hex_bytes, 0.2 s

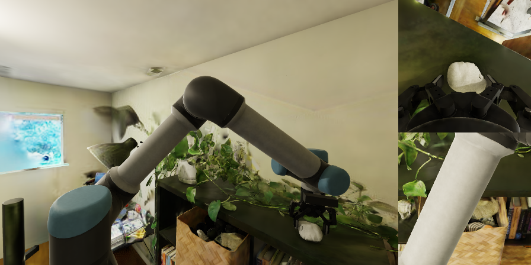R 431 382 576, 0 100 0, -95 0 32, 85. Camera 413, 0 5 100, 100 -3 0

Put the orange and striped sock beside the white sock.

80E7FC7E5800800800000
